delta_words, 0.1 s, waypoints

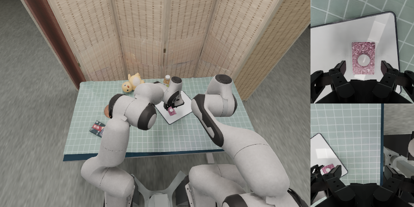R 286 839 477, -1 100 2, 0 2 -100, 85. L 142 1099 699, 0 100 0, -93 0 -37, 70. Camera 1149, 1 83 56, 100 -1 0

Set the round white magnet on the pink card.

L up 40 tipnear 1 open 14
